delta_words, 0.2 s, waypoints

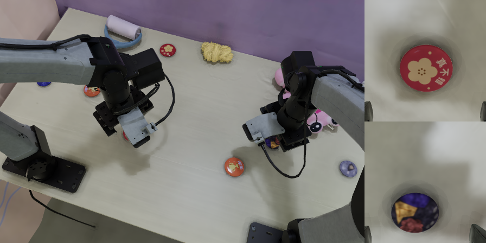R 251 662 289, -2 100 1, -36 -2 93, 72. L -122 650 316, 2 100 1, -80 2 -61, 78. Camera 711, 2 90 44, 100 -2 0

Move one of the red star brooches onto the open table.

R right 1 down 6 ccw 1 tipright 1 close 1 L down 6 near 2 cw 2 close 1
